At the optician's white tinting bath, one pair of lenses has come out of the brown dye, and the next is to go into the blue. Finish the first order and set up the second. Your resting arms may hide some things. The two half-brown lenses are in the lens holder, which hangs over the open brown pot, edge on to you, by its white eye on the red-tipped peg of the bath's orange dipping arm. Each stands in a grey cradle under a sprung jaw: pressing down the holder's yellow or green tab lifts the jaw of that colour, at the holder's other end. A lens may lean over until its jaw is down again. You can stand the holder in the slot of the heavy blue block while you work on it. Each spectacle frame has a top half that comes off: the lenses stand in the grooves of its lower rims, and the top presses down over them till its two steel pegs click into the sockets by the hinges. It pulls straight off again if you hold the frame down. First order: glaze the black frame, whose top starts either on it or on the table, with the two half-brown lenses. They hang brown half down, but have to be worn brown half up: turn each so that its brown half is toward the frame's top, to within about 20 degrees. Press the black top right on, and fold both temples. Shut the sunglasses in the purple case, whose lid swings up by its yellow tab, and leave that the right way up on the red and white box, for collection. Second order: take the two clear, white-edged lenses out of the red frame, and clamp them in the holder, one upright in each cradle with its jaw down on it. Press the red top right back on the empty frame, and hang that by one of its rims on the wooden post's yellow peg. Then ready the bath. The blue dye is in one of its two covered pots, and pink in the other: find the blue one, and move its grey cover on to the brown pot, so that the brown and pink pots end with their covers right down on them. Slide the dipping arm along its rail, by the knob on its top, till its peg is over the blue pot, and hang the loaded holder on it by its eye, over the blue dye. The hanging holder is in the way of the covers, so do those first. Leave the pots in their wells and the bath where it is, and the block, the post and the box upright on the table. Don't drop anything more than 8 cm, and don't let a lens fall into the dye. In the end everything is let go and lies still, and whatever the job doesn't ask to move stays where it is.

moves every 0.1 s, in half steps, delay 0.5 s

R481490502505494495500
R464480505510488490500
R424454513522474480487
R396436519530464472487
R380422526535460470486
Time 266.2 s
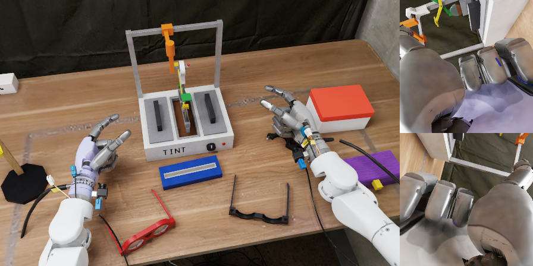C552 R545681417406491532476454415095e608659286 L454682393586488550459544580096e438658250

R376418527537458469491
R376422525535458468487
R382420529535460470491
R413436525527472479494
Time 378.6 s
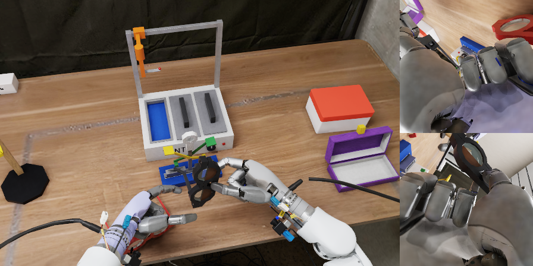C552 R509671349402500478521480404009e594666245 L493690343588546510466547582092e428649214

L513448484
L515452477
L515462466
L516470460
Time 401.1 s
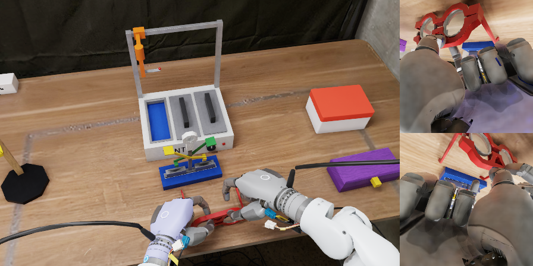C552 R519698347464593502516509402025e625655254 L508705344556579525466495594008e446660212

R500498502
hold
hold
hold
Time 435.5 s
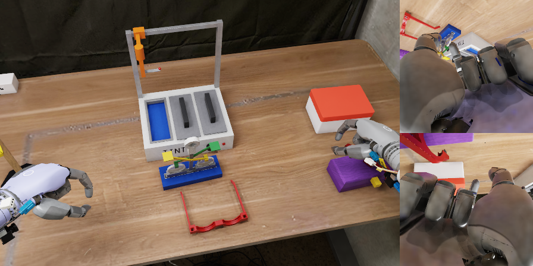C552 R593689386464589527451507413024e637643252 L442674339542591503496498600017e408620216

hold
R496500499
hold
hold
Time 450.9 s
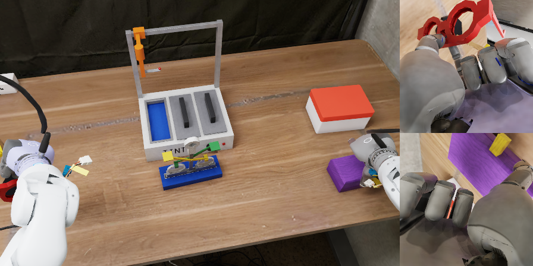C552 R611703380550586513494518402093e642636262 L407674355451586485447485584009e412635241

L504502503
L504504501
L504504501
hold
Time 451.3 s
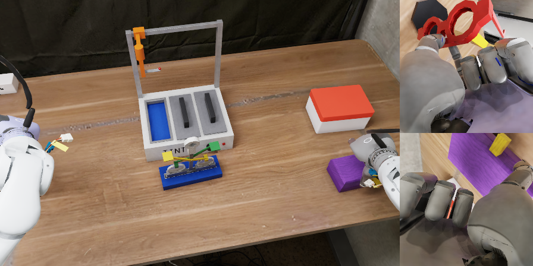C552 R611703380550586513494518402093e642636262 L399675366449585486452485586009e411634247

hold
hold
hold
L499496504
L499494506498498498494
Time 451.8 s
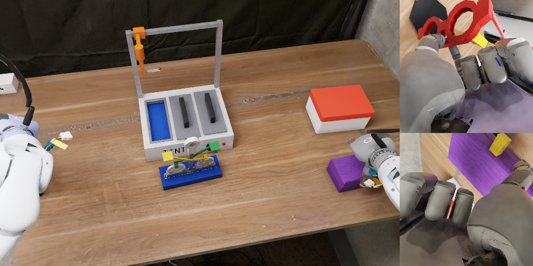C552 R611703380550586513494518402093e642636262 L399675367449585486452485586009e411634248

L488496518
L482498529
L477498534
L479498534
L479508530
L482518527
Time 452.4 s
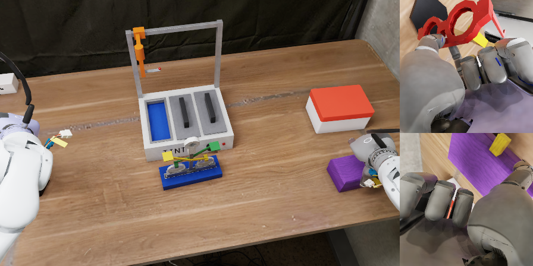C552 R611703380550586513494518402093e642636262 L398675368450585485451486586009e412634249

L488520518
L489516514
L494506509
L497502504
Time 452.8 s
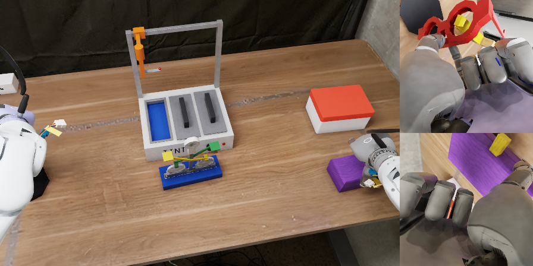C552 R611703380550586513494518402093e642636262 L394675375450586486451486586009e413634255

hold
hold
hold
hold
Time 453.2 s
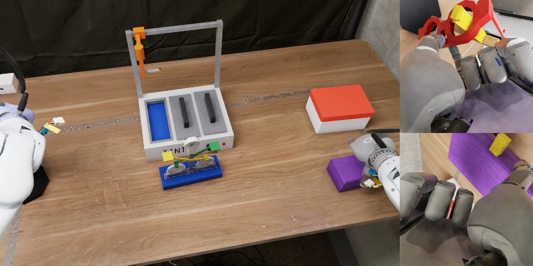C552 R611703380550586513494518402093e642636262 L392679378451586485451487586009e414635257

R506510501 L498500500500500500530
R514518503 L498500500500500500530
R520532502 L508484502500500500518
R522538501 L516470503
R522542501 L529450510
R522538504 L536440514
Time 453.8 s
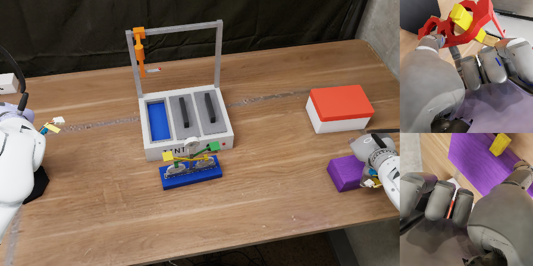C552 R611703380550586513495518402093e642636262 L392679378450586485451486586012e414635258

R516530503 L536458503504510503500
R511520504 L533484490505520507500
R501506504498502502494 L545504462505536515505
R493498503498502502494 L564510446506550520505
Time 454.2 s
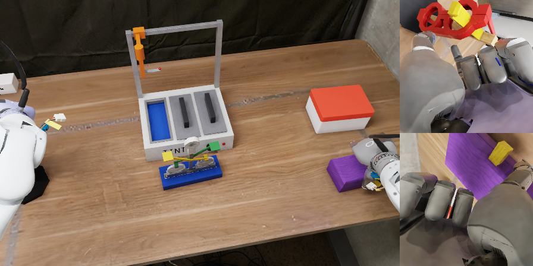C552 R615708381550586513495518402093e642637262 L393675378450585484451487586032e414634258

R493496503500500500460 L575514434505558524505
R495498503502500500460 L574514430505560526500
R498500502502500500460 L581516433505560526505
R498500502500500500460 L586516440505560526500e486420432
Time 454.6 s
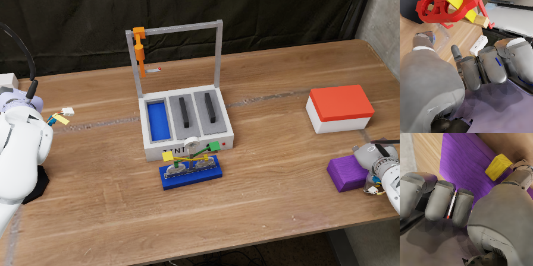C552 R618714381550586512494517402092e641638262 L402667378444583496464480591035e411630253

R500500502500502500460 L596516452505560526505e496452450
L600516460505558526500
L609514476505556524505
L617512487505556524500e501506506
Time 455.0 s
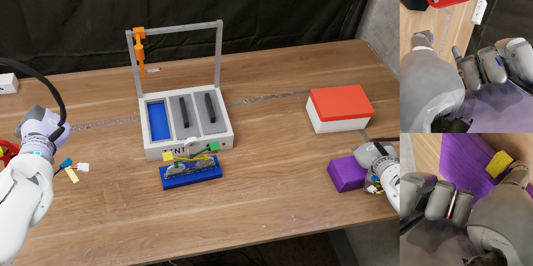C552 R617713381550586512494517402083e641638263 L418667367436571528510471595040e404618234

L628508502507558524505e504542521
L635500518508556520500
L643492530510556520505
L652488538512558521500
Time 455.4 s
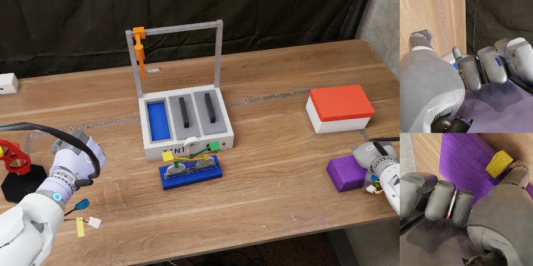C552 R617713381550586512494517402083e640639263 L436668361441559555548471583044e403610227

L652486538512558521500e532582590
L645486538510554520500
L608488531507540514500
L573488521507526507500
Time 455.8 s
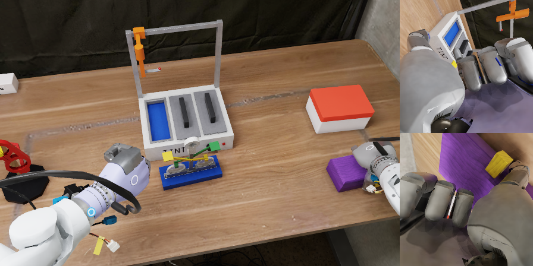C552 R617713382550586512494517402083e640639263 L465671362463546581585481550050e405618235

L530496512503512505500
L512498502
hold
hold
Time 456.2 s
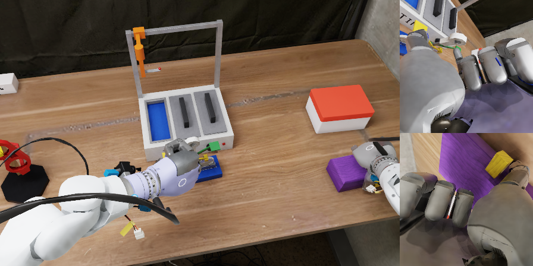C552 R617713382550586512494517402083e640639263 L490671367487538592598491517052e410631248

hold
R500468500
R498438500
R496428518
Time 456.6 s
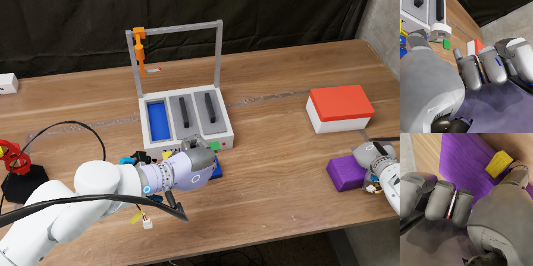C552 R617713382550586512494517402083e640639263 L496670369494535593599494509052e412633255

R498438528504500499490
R497428544502504498490
R493404564504506501490
R488404598506504499490
R485422613506504499490
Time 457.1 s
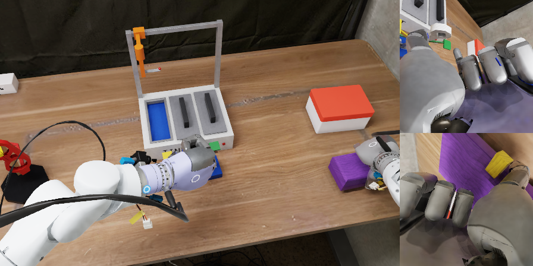C552 R617708381550586510493516401083e642637263 L496670369494535593599494509052e412633255

R480450637504504499490
R474466656504504501490
R472478656502504500490
R475478648504506501490
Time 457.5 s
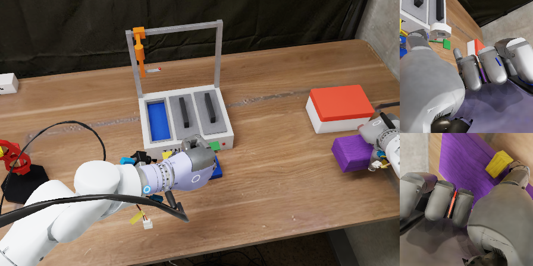C552 R616693391550586507489515402083e640635274 L497670369494535593599494509052e412633255

R483480611
R488482575
R498486538
R499488516
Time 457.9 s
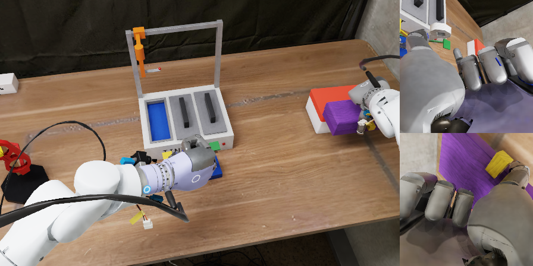C552 R613689414551586506486515402083e632637292 L497670369494535593599494509052e412633255

R501490506
R499492504
R499492504
R499492504
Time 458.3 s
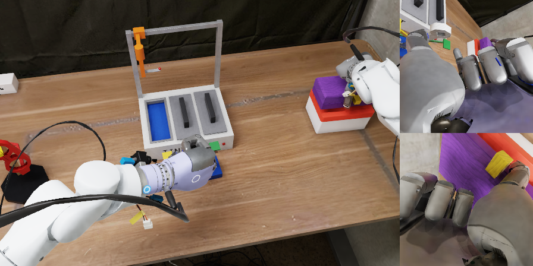C552 R610688432551586505483516403083e620637308 L497670369494535593599494509052e412633255

R499492504
R499494504
R502496502
hold
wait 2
